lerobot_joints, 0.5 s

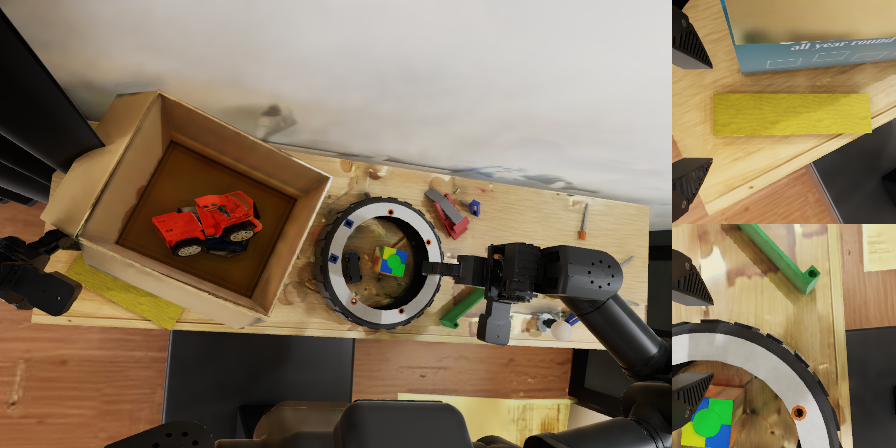R joints -91 -82 99 -125 10 -40 84, 289 -273 96, -1 -1 -100, 7 100 -1, 65. L joints -43 116 -63 -112 9 -28 -61, 241 455 97, 1 -20 -98, -90 43 -10, 82. Camera 277 230 1019, 9 -27 -96, 8 -96 28
{"right_j1.pos": -91.4, "right_j2.pos": -82.2, "right_j3.pos": 99.0, "right_j4.pos": -125.4, "right_j5.pos": 9.6, "right_j6.pos": -39.7, "right_j7.pos": 83.8, "right_grip.pos": 60, "left_j1.pos": -43.1, "left_j2.pos": 115.6, "left_j3.pos": -63.3, "left_j4.pos": -112.2, "left_j5.pos": 9.4, "left_j6.pos": -27.8, "left_j7.pos": -60.9, "left_grip.pos": 76}

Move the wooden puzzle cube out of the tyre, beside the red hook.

{"right_j1.pos": -94.9, "right_j2.pos": -83.0, "right_j3.pos": 96.5, "right_j4.pos": -126.3, "right_j5.pos": 2.8, "right_j6.pos": -40.2, "right_j7.pos": 89.2, "right_grip.pos": 60, "left_j1.pos": -43.1, "left_j2.pos": 115.6, "left_j3.pos": -63.3, "left_j4.pos": -112.2, "left_j5.pos": 9.4, "left_j6.pos": -27.8, "left_j7.pos": -60.9, "left_grip.pos": 76}
